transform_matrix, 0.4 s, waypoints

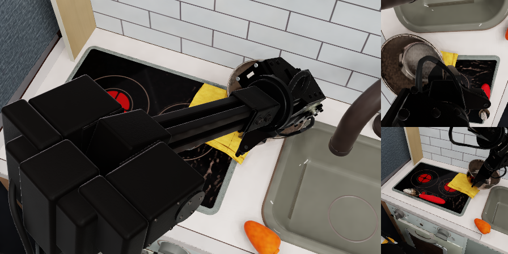R 325 -79 73, 19 25 -95, -98 9 -17, 5. Camera -4 -129 610, 48 20 -85, 38 -92 0
matrix: -0.039 -0.981 0.188 0.325 -0.964 0.087 0.253 -0.079 -0.265 -0.172 -0.949 0.073; gripper: 0.005

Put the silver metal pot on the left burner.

matrix: -0.038 -0.979 0.202 0.287 -0.996 0.055 0.077 0.061 -0.086 -0.198 -0.976 0.076; gripper: 0.000
